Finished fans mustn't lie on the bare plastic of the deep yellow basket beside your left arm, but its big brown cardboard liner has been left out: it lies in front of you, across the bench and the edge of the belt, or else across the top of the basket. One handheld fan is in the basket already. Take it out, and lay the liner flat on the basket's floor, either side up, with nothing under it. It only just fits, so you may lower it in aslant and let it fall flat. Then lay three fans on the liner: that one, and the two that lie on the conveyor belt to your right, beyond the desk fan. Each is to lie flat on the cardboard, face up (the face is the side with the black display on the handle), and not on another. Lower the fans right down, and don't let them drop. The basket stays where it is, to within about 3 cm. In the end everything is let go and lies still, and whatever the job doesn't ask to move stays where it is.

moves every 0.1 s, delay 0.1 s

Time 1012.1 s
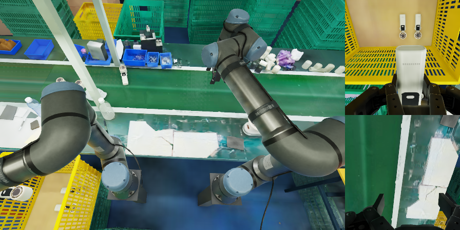C560 R552665402487599499510500400088 L329704267527596496505503600042

L509529418502498497490
L511522439502499498490
L508513463
L503506484
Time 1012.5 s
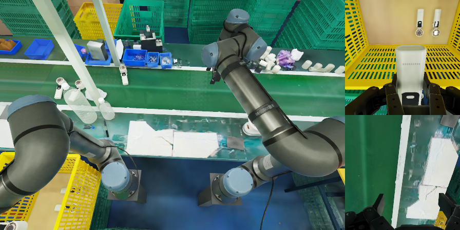C560 R552665402487599499510500400088 L331714239531595499503500600042

L500501495
hold
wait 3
L497506498
L490522493
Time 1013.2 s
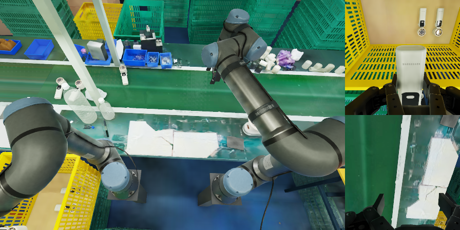C560 R552665402487599499510500400088 L331715236531595499503500600042

L481546487
L474571483
L471593483
L471611485
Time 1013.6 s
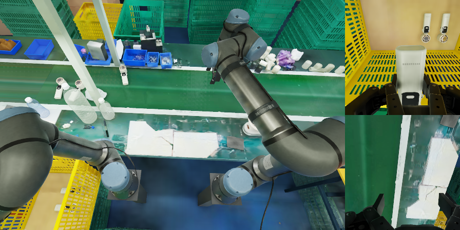C560 R552665402487599499510500400088 L324733231530595499503501600042

L476624490
L484632497
L494634504
L504631511
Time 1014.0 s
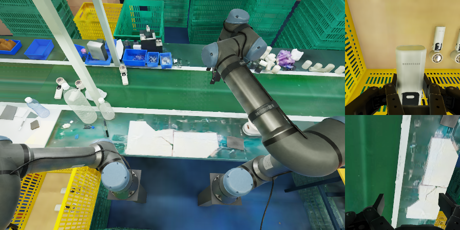C560 R552665402487599499510500400088 L315777228530595498503501600042

L512622516
L518607520
L520589521
L518566519
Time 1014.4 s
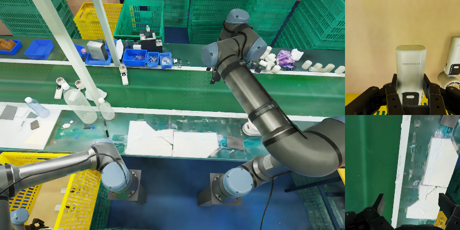C560 R552665402487599499510500400088 L319820232531595499503501600042

L513541514
L506518507
L502505503
hold
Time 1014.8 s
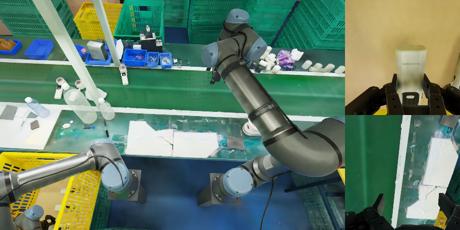C560 R552665402487599499510500400088 L324834236531595499503500600042

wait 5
L500503501
L500506501
L500509500
L500509499
L500509499
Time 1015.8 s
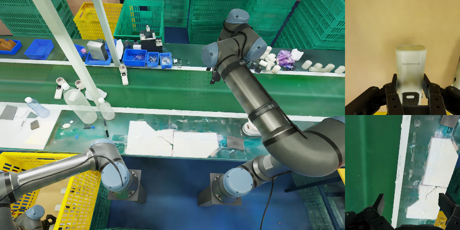C560 R552665402487599499510500400088 L324836237531595499503500600042

L499508499
L499508499
L499509499
L500506499500500500522
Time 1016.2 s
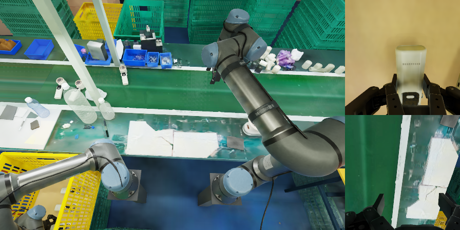C560 R552665402487599499510500400088 L324839237531595499503500600042

L500503499500500500522
L500500499500500500522
L499500499500500500517
hold
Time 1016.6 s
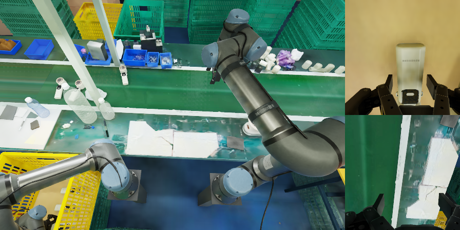C560 R552665402487599499510500400088 L324840237531595499503500600062

hold
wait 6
L500486500
L500472500
L500450500
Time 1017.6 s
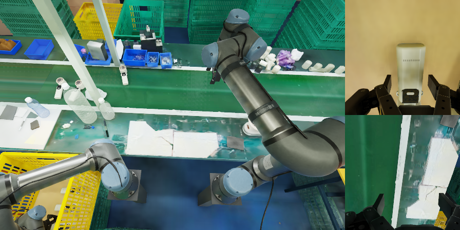C560 R552665402487599499510500400088 L324838236531595499503500600064

L500440500
L500432499
L499432499
L499431499
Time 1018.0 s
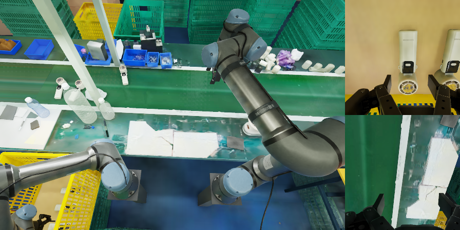C560 R552665402487599499510500400088 L324817236531595499503500600064

L500431500
L500431501
L500431500
L500432501
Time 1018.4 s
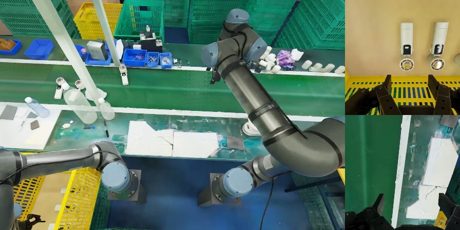C560 R552665402487599499510500400088 L324793236531595499503500600064

L500432503500500502500
L500432506500500503500
L500432509500500505500
L501433512500500506507
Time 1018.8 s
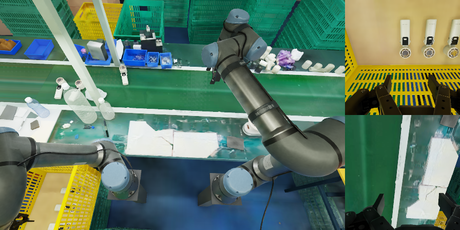C560 R552665402487599499510500400088 L324768237529596499503500600064

L500434516500500508507
L500434518500500509512
L500435520500500510505
L501435521500500510509
